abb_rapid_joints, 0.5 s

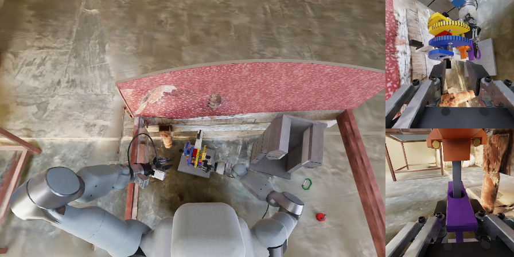R joints -37 55 -38 66 44 34 -39, 423 34 224, 24 97 -8, 97 -24 0, 22. L joints 87 59 -13 -134 -28 -24 -22, 351 127 465, 38 -66 -65, -72 24 -66, 30. Camera 53 30 1549, 40 -1 -91, -1 -100 0
T_ROB_R: MoveAbsJ [-36.8,54.6,-38.0,66.4,43.6,33.9,-39.5], vmax, fine, tool0;
T_ROB_R: g_MoveTo 22.0;
T_ROB_L: MoveAbsJ [87.0,58.9,-12.6,-134.4,-28.1,-24.1,-21.8], vmax, fine, tool0;
T_ROB_L: g_MoveTo 30.4;

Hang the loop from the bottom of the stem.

T_ROB_R: MoveAbsJ [-36.5,54.9,-38.2,65.9,43.9,34.0,-40.3], vmax, fine, tool0;
T_ROB_R: g_MoveTo 0.2;
T_ROB_L: g_MoveTo 30.8;
